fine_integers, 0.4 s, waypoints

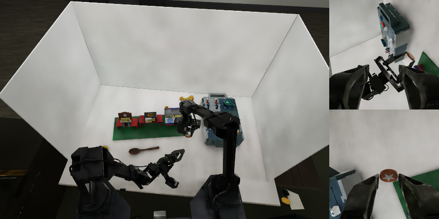R 323 -179 90, -35 -10 -93, 35 91 -23, 35. L 173 -108 197, 59 -77 -24, 14 39 -91, 50. Camera -167 -8 1059, 57 -4 -82, -6 -100 1
32272,-17909,8963,-5626,-27490,2470,3528,17262,-10766,19668,-3161,20660,-14391,5029

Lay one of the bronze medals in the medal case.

41469,-16467,9422,-5237,-32840,1896,0,17281,-10761,19666,-3173,20660,-14391,5038
